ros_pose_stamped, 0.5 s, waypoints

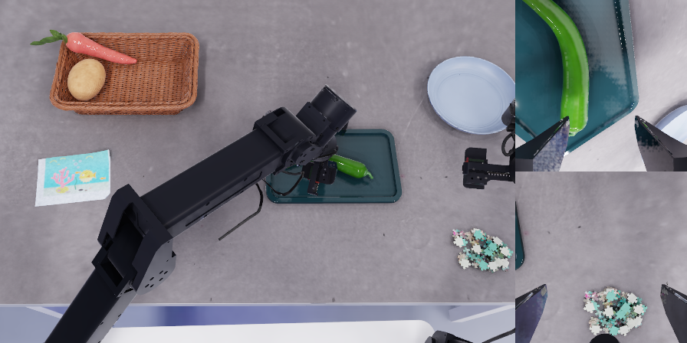R 282 -416 179, 31 -15 -94, -17 -98 10, 88. L 387 -170 87, 35 -46 -82, 84 -23 48, 51. Camera -4 -3 848, 41 -2 -91, -3 -100 1
right_pose: {position: {x: 0.2820, y: -0.4159, z: 0.1793}, orientation: {x: 0.982, y: -0.075, z: 0.164, w: 0.062}}
right_gripper: {position: 0.0878}
left_pose: {position: {x: 0.3871, y: -0.1697, z: 0.0865}, orientation: {x: 0.785, y: 0.542, z: 0.014, w: 0.299}}
left_gripper: {position: 0.0510}

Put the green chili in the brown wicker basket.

right_pose: {position: {x: 0.2821, y: -0.4159, z: 0.1792}, orientation: {x: 0.982, y: -0.075, z: 0.164, w: 0.062}}
left_pose: {position: {x: 0.3751, y: -0.1979, z: 0.0482}, orientation: {x: 0.806, y: 0.522, z: 0.009, w: 0.279}}
left_gripper: {position: 0.0502}
